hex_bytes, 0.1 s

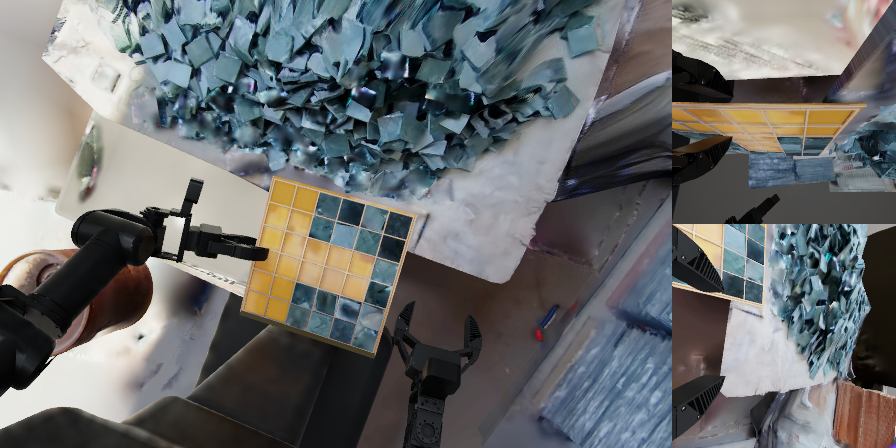R 116 818 -131, 20 58 79, 97 -3 -23, 94. L -251 952 -42, 90 40 -19, 35 -91 -23, 50. Camera 938, -9 100 2, 100 9 0

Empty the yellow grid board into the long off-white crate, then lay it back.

8008008008008008000008017FD82C80080080078E
